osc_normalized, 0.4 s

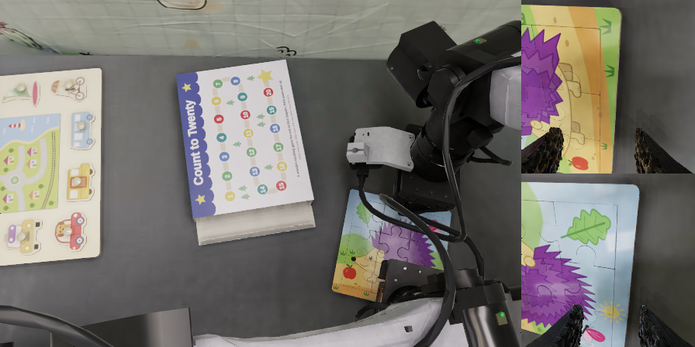R 222 -174 35, -26 5 -96, 93 -24 -27, 38. L 93 -141 31, 18 -4 -98, -95 23 -19, 49. Camera 80 24 620, 29 -1 -96, -1 -100 0

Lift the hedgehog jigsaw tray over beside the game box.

[-0.001, -0.001, -0.005, -0.005, 0.003, 0.002, 0.22, -0.003, 0.001, 0.001, -0.001, 0.003, -0.010, -0.05]
